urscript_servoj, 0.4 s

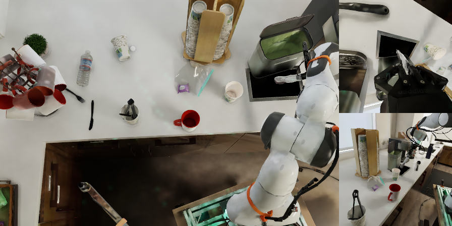R joints -20 27 -37 -104 47 119 -76, 454 -456 184, 33 22 -92, 4 97 25, 12. Camera 134 305 1517, 26 -10 -96, -34 -94 0
servoj([-0.3411, 0.4734, -0.6542, -1.8234, 0.8160, 2.0742, -1.3211])
rq_move(219)

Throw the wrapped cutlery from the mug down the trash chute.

servoj([-0.3899, 0.5780, -0.6188, -1.7626, 0.8730, 2.0887, -1.3695])
rq_move(254)
